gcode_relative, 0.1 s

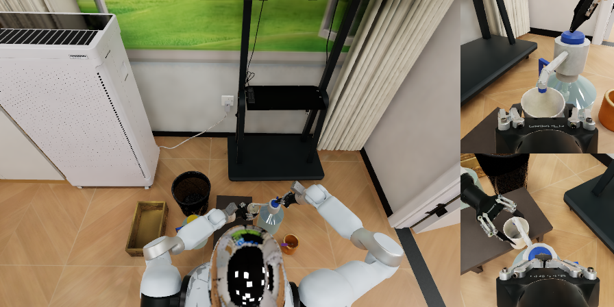R 552 -225 319, 28 48 -83, 88 -48 2, 0. L 554 -115 214, 46 -73 -51, -85 -53 0, 68. Camera -104 36 1549, 63 0 -78, 4 -100 2

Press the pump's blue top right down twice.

T1 G91 G1 X0.6 Y0.2 Z1.4
T2 G91 G1 X0.0 Y0.0 Z0.0 A0.0 B0.0 C0.0 S52.7
